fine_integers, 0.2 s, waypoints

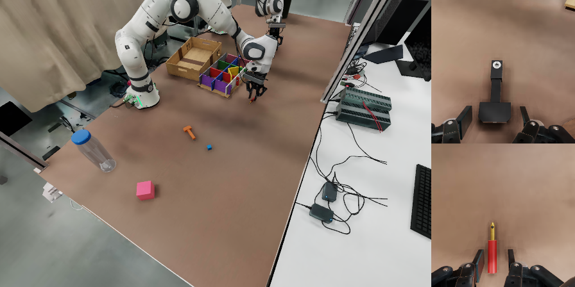R 580 -203 18, -5 -28 -96, -99 12 1, 36. L 500 399 20, 24 -56 -79, -91 -41 1, 66. Camera 852 -1152 858, -30 50 -81, 88 48 -2
57964,-20302,1802,19250,-21759,2643,3590,50026,39901,2017,22506,-14520,7567,6607

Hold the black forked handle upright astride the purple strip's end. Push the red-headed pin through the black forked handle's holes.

58512,-20072,1599,19198,-21834,2758,3604,50225,39764,1585,22555,-14567,7560,6646
